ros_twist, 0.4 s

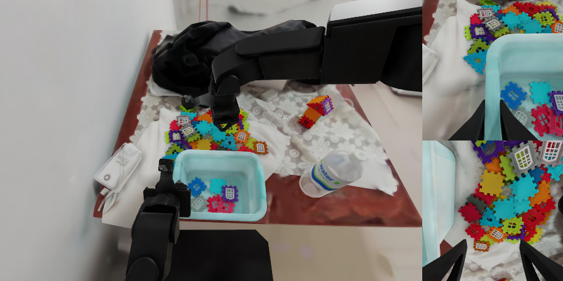R 545 -10 157, -1 1 -100, 99 15 -1, 64. L 362 114 120, 70 -3 -71, -4 -100 0, 16. Base. Camera 216 25 609, 50 -1 -87, 0 -100 1

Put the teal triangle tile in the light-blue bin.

right_twist: {linear: {x: 0.067, y: 0.000, z: -0.097}, angular: {x: -0.04, y: -0.06, z: 0.05}}
right_gripper: {position: 0.065}
left_twist: {linear: {x: 0.000, y: 0.000, z: 0.000}, angular: {x: 0.00, y: 0.00, z: 0.00}}
left_gripper: {position: 0.011}
cmd_vel: {linear: {x: 0.000, y: 0.000}, angular: {z: 0.000}}
